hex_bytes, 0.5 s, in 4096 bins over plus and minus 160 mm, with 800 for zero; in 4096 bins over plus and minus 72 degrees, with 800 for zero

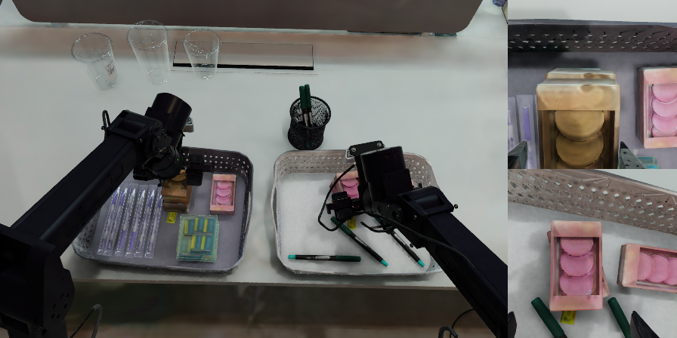R 221 760 370, -1 85 52, 98 -9 16, 72. L -150 769 416, 2 96 26, 100 0 -9, 61. Camera 870, 1 87 49, 100 -1 0

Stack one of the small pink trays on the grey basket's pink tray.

7917E1AA48097A98202BB5356085628239E58114A2
